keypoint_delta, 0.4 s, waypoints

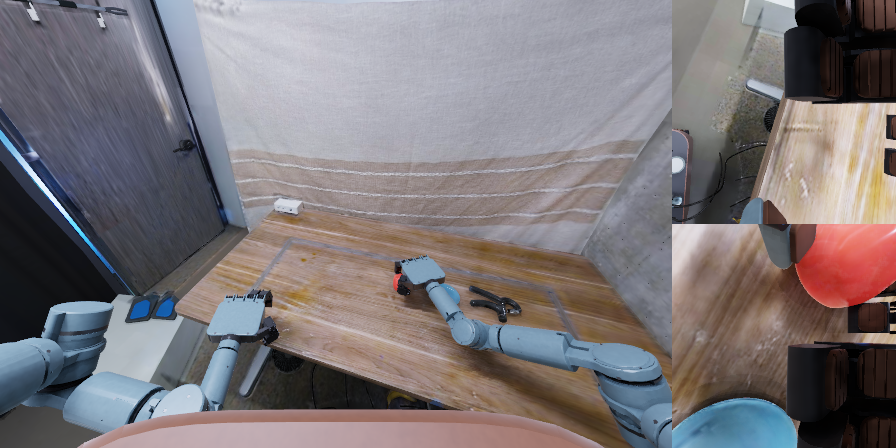R 241 656 539, 0 100 -1, -24 -1 -97, 41, tips -67 -74 106, -86 -136 118, -56 -134 113, -14 -82 61, 5 -92 52. L -202 591 347, 1 100 -1, -41 1 91, 90, tips -76 64 114, -95 166 113, -71 179 110, -12 83 61, 8 92 53. Base. Camera 686, 0 58 81, 100 0 0

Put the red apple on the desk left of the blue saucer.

R498502497511499542491499459t493509509i495490501m488473502r500500500l500500500 L500500500498500504502500496t500500500i500499500m500499500r500500500l500500500 B500500500
